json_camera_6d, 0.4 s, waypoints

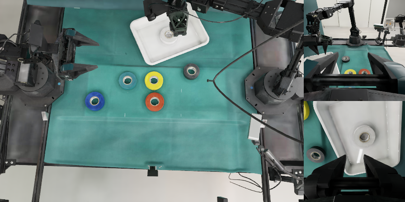R 90 -288 912, -1 24 97, -13 -96 24, 37. L -170 -136 702, 100 2 1, -2 97 -25, 65. Camera 935, 1 -25 -97
{"right": {"position": [0.090, -0.288, 0.912], "rotation": [-0.991, 0.123, -0.044, -0.129, -0.962, 0.240], "gripper": 0.037}, "left": {"position": [-0.170, -0.136, 0.702], "rotation": [0.014, -0.249, -0.968, -0.021, 0.968, -0.250], "gripper": 0.065}}

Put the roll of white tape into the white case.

{"right": {"position": [0.089, -0.289, 0.910], "rotation": [-0.991, 0.121, -0.047, -0.129, -0.963, 0.238], "gripper": 0.037}, "left": {"position": [-0.170, -0.136, 0.701], "rotation": [0.014, -0.249, -0.968, -0.021, 0.968, -0.249], "gripper": 0.065}}
